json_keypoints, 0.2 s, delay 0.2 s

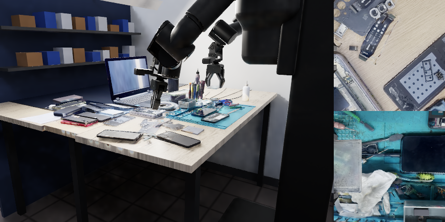R 269 -247 121, -1 0 -100, 100 -1 -1, 63. L 416 127 66, 15 17 -97, 81 -58 2, 18. Camera -266 1089 352, 52 -82 -26, -84 -54 0
{"right": {"points": [269.4, -247.4, 240.8, 227.0, -246.9, 121.1, 310.5, -247.6, 120.6]}, "left": {"points": [398.4, 106.9, 183.1, 431.3, 116.3, 66.5, 400.5, 138.3, 65.7]}}

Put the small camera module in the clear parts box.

{"right": {"points": [269.5, -247.6, 240.7, 229.2, -247.0, 121.0, 308.4, -247.6, 120.5]}, "left": {"points": [403.8, 123.7, 169.7, 435.3, 139.3, 53.5, 402.9, 157.8, 53.1]}}
